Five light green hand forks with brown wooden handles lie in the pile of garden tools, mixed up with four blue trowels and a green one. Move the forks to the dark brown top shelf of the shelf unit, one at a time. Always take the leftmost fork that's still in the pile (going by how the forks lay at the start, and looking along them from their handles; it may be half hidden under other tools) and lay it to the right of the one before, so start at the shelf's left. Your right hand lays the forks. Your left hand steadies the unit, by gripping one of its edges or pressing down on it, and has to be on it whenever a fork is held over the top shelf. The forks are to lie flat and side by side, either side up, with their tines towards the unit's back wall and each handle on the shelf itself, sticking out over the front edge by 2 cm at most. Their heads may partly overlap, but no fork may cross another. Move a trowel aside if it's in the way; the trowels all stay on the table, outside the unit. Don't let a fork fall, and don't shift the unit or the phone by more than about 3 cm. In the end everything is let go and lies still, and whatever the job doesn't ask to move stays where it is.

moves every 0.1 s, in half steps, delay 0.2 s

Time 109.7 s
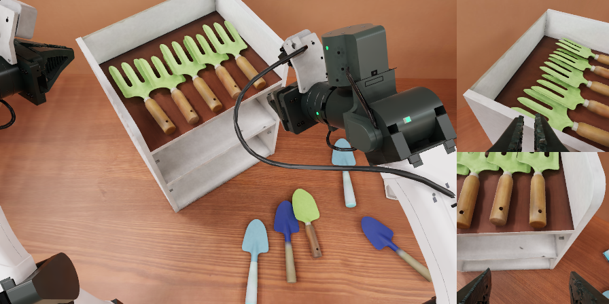C560 R521615345460563566586500552054 L434597354551540576583498445007

hold
hold
hold
hold
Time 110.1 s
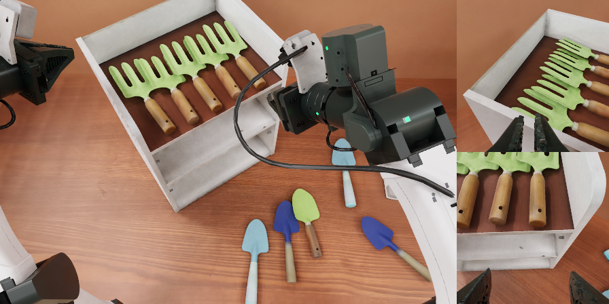C560 R521615345460563566586500552054 L434597354551540576583498445007

hold
hold
hold
hold
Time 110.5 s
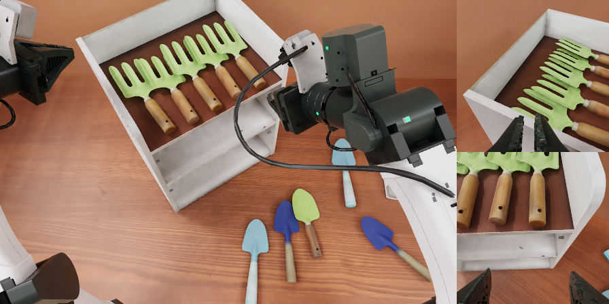C560 R521615345460563566586500552054 L434597354551540576583498445007

hold
hold
hold
hold
